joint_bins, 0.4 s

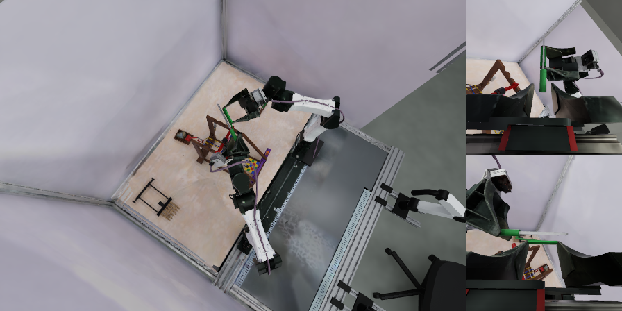R joints 24 83 88 10 -44 -16, 354 -38 492, 35 91 20, 82 -41 41, 64. L joints -38 66 71 5 7 -49, 288 30 465, 71 -68 17, -55 -40 73, 37. Camera 128 300 1298, 15 -24 -96, -84 -54 1

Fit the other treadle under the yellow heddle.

128 128 128 128 128 128 153 128 128 128 128 127 129 0
